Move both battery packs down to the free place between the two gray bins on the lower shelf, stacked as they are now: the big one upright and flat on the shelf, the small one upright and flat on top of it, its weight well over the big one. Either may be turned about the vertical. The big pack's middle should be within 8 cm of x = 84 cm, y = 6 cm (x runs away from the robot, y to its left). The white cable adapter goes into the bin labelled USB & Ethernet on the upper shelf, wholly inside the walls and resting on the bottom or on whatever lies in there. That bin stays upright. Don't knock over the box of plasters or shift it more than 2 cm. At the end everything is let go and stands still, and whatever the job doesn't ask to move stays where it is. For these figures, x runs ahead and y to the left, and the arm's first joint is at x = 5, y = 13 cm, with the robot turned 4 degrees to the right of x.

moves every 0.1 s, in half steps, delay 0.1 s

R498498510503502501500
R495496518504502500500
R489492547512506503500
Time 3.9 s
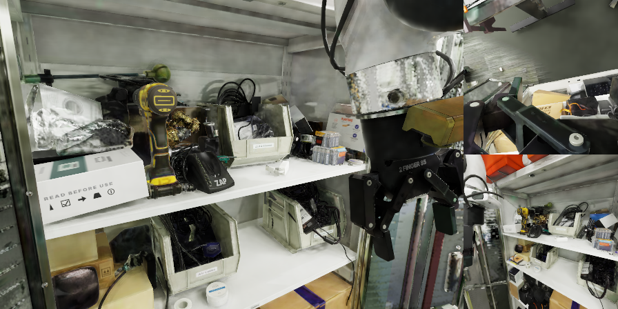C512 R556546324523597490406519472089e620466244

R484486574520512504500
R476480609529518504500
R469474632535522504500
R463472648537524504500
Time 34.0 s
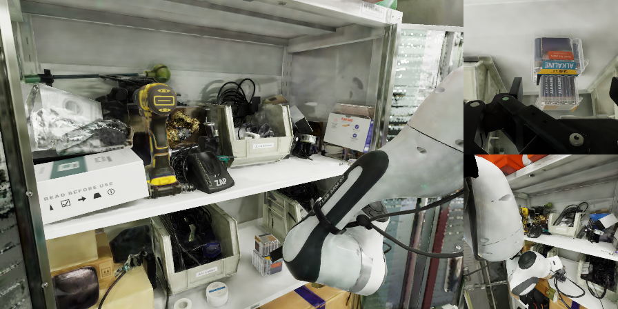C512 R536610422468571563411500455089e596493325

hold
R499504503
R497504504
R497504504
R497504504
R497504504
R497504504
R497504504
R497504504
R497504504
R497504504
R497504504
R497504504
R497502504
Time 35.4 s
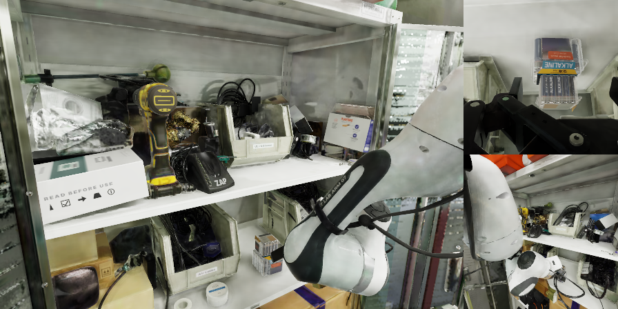C512 R537610422469571563411500455089e596492324

R498500505
R498500505
R498498505
R498500505
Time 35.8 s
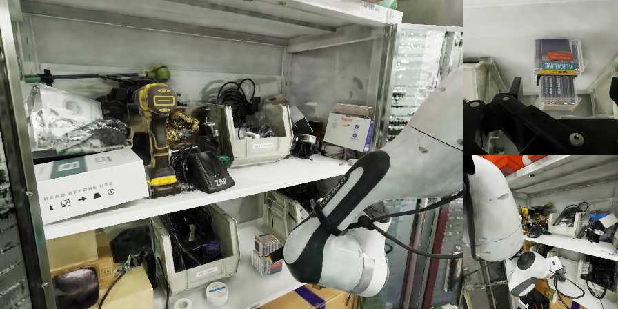C512 R537610422469571563411500455089e595493324

R500500504
R500500504
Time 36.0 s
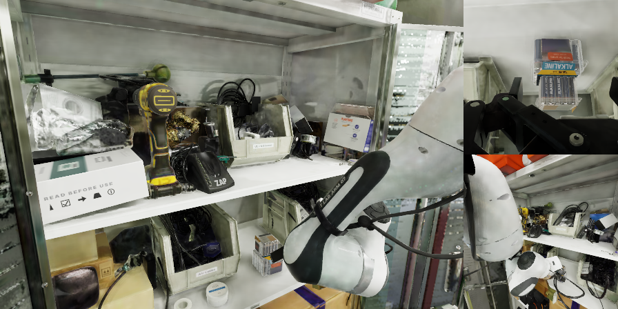C512 R537610422469571563411500455089e595493324

done
